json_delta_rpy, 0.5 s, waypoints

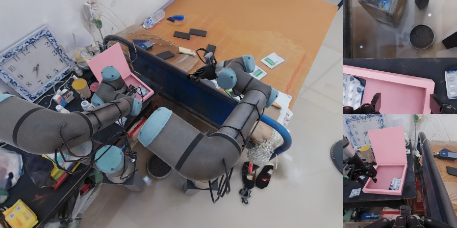R 438 -120 267, 26 72 -65, 86 -47 -18, 1. L 384 223 64, 11 -9 -99, -83 55 -14, 79. Camera -196 -50 1042, 47 1 -88, 6 -100 2

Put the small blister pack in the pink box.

{"right": {"position": {"x": -0.8, "y": -0.8, "z": 0.4}, "rotation": {"roll": 0.1, "pitch": -0.1, "yaw": -0.5}, "grip": 0.00}, "left": {"position": {"x": -104.7, "y": 41.8, "z": 0.0}, "rotation": {"roll": 5.3, "pitch": 6.7, "yaw": 6.8}}}
